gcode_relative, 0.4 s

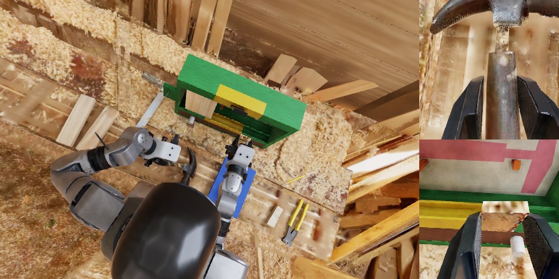R 343 -88 116, 96 12 -26, 14 -99 7, 33. L 176 89 60, 6 -53 -85, -98 -20 5, 26. Camera 71 32 857, 28 -3 -96, 46 -87 16

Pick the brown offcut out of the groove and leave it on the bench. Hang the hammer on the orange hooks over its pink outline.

T1 G91 G1 X0.5 Y0.7 Z-0.1 A0.0 B0.1 C0.0 S0.0
T2 G91 G1 X0.2 Y0.3 Z0.2 A0.0 B0.0 C0.0 S0.0
